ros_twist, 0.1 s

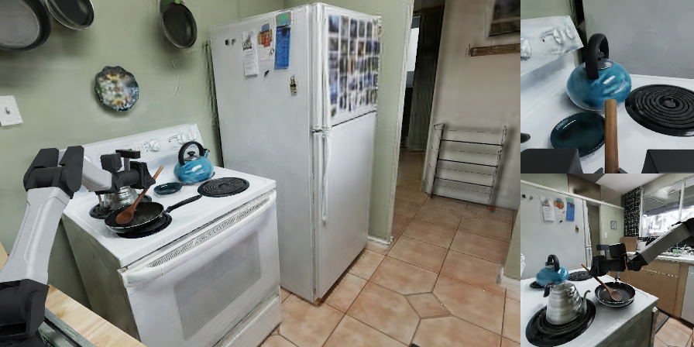R 577 362 114, 97 19 -15, 18 -98 -6, 13. Camera -77 -600 496, 78 52 -33, 53 -84 -7

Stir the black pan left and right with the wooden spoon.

twist: {linear: {x: 0.006, y: -0.105, z: -0.001}, angular: {x: -0.28, y: -0.05, z: -0.60}}
gripper: {position: 0.000}
